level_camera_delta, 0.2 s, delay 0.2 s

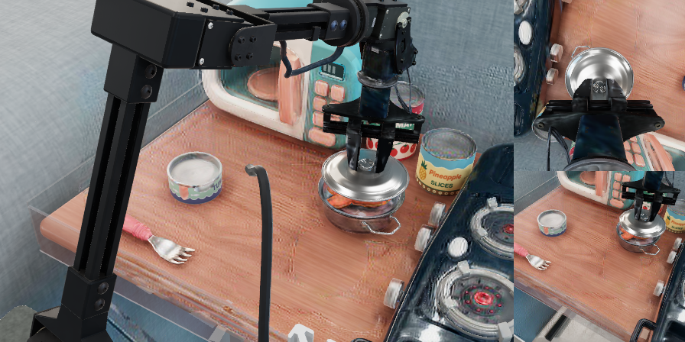R 117 456 592, -1 100 -3, -98 0 20, 17. Camera 552, 0 63 78, 100 0 0

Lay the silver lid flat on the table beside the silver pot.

R469494461501518499483
